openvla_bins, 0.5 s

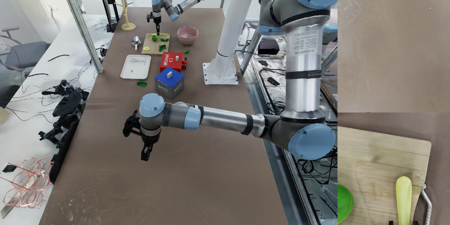R -106 -796 1769, 1 58 81, -10 -81 58, 30. L -85 165 781, -11 62 78, 24 -74 62, 87. Camera 1005, 0 -58 -81

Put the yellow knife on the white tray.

128 128 128 128 128 128 0 128 128 128 128 128 128 254
